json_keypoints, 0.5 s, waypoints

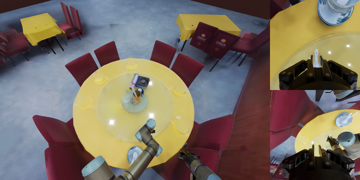R 369 -303 407, 46 1 -89, -1 100 0, 19. L 547 -97 75, -1 0 -100, 13 99 0, 29. Camera 312 24 1224, 55 3 -83, 5 -100 0
{"right": {"points": [313.1, -303.6, 513.0, 369.0, -322.5, 406.6, 368.7, -283.1, 406.8]}, "left": {"points": [548.8, -97.5, 195.5, 550.5, -72.8, 75.5, 544.1, -121.6, 75.5]}}

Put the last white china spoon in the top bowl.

{"right": {"points": [313.1, -303.6, 513.0, 369.0, -322.6, 406.7, 368.7, -282.9, 406.8]}, "left": {"points": [539.4, -94.4, 186.6, 541.2, -69.5, 66.6, 534.8, -118.8, 66.6]}}
